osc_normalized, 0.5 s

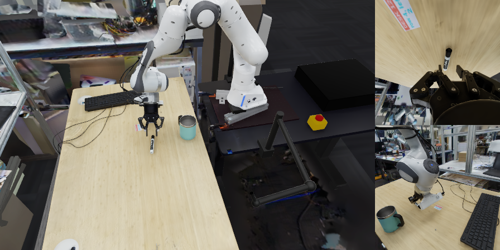R 516 117 55, 10 60 -79, -99 17 0, 46. Camera 504 1049 1050, -13 -69 -71, -98 19 0

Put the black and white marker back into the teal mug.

[-0.003, 0.003, 0.000, 0.000, 0.000, 0.000, -0.04]
